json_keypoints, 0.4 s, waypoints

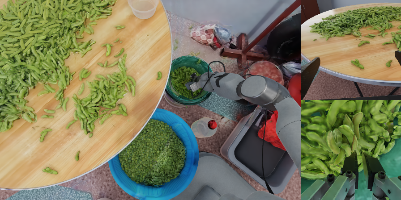R 464 -505 315, 36 -22 -91, 91 -14 40, 12. L 418 351 906, 93 -21 -29, -22 -98 0, 100. Camera 356 -15 1517, 16 -16 -97, -70 -71 1
{"right": {"points": [420.4, -478.3, 424.1, 449.4, -502.4, 309.1, 478.2, -507.0, 321.7]}, "left": {"points": [306.4, 375.8, 940.1, 405.3, 291.9, 905.5, 431.7, 409.2, 905.5]}}

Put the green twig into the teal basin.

{"right": {"points": [436.5, -501.5, 596.0, 440.4, -488.2, 475.6, 472.5, -494.3, 480.5]}, "left": {"points": [306.4, 375.8, 940.1, 405.3, 291.8, 905.5, 431.7, 409.3, 905.5]}}
